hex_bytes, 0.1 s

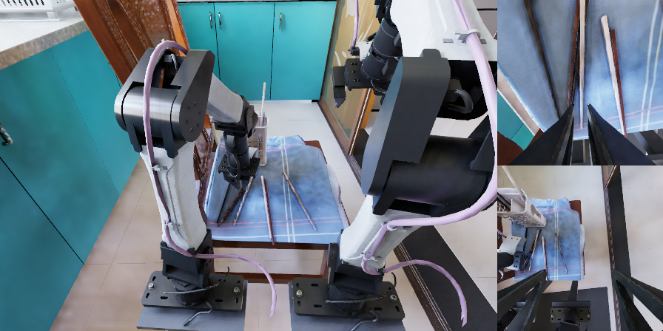R 227 233 504, 4 87 49, 100 -1 -6, 90. L -39 494 537, 3 99 10, 97 0 -26, 16. Camera 556, -3 62 79, 100 4 0

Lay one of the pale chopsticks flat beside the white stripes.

80080080080080080000080381A8527FE7F9808D0B
